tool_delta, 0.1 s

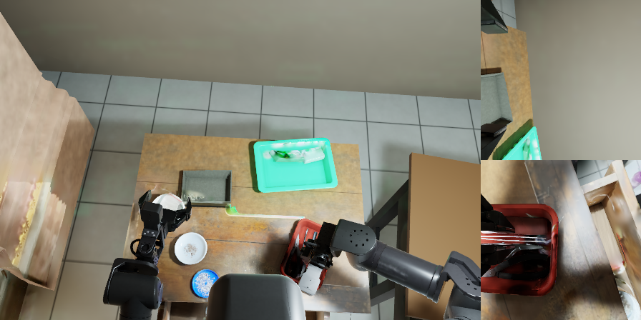R 233 1293 283, 0 100 -1, -91 0 42, 16. L -183 1145 447, 19 29 94, 98 0 -20, 107. Camera 1342, 1 90 43, 100 -1 0

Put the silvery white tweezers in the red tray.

R479509455500499500541
